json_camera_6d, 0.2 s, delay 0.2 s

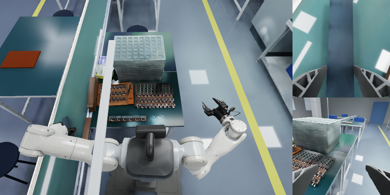R 417 31 1055, -37 -64 68, 92 -34 18, 82. L -578 271 1176, -17 21 96, 88 -40 25, 45. Camera 1204, 2 -50 -86
{"right": {"position": [0.417, 0.031, 1.055], "rotation": [-0.117, -0.692, -0.713, 0.921, -0.344, 0.183], "gripper": 0.082}, "left": {"position": [-0.578, 0.271, 1.176], "rotation": [-0.434, -0.893, 0.119, 0.884, -0.397, 0.247], "gripper": 0.045}}

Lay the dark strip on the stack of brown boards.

{"right": {"position": [0.417, 0.031, 1.055], "rotation": [-0.117, -0.692, -0.713, 0.921, -0.344, 0.183], "gripper": 0.082}, "left": {"position": [-0.578, 0.266, 1.170], "rotation": [-0.434, -0.893, 0.118, 0.884, -0.397, 0.245], "gripper": 0.000}}
